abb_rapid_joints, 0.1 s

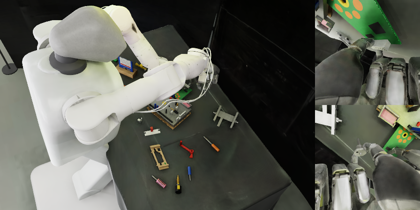R joints 104 5 -52 45 -56 26 -17, 599 -46 115, -9 -34 -94, -100 -1 10, 26, tips -48 -79 197, -46 -112 198, -27 -77 97, -8 -79 92, 11 -86 81. L joints 98 -9 -63 72 -15 -45 -7, 567 55 36, 25 -44 -86, 91 41 6, 12, tips -43 83 192, -45 104 192, -27 78 98, -5 79 94, 13 85 84. Camera -59 -776 1223, 29 53 -80, 89 -46 1
T_ROB_R: MoveAbsJ [103.9,4.8,-52.3,44.7,-56.3,25.5,-16.8], vmax, fine, tool0;
T_ROB_R: g_MoveTo 25.9;
T_ROB_R: Set_thumb [-48.5,-78.7,197.5];
T_ROB_R: Set_index [-45.8,-112.5,197.6];
T_ROB_R: Set_middle [-27.2,-76.9,96.7];
T_ROB_R: Set_ring [-7.5,-79.5,91.7];
T_ROB_R: Set_little [11.3,-86.4,81.4];
T_ROB_L: MoveAbsJ [97.8,-8.7,-62.8,71.6,-15.0,-44.5,-7.0], vmax, fine, tool0;
T_ROB_L: g_MoveTo 12.0;
T_ROB_L: Set_thumb [-43.3,83.0,191.8];
T_ROB_L: Set_index [-45.4,103.6,191.5];
T_ROB_L: Set_middle [-26.6,77.9,98.5];
T_ROB_L: Set_ring [-5.4,79.4,93.7];
T_ROB_L: Set_little [12.5,85.4,84.2];

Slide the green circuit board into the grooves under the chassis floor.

T_ROB_R: g_MoveTo 0.0;
T_ROB_R: Set_index [-46.0,-112.9,197.7];
T_ROB_L: MoveAbsJ [97.9,-8.8,-62.8,71.6,-15.0,-44.5,-7.0], vmax, fine, tool0;
T_ROB_L: g_MoveTo 0.0;
T_ROB_L: Set_index [-45.4,103.8,191.6];
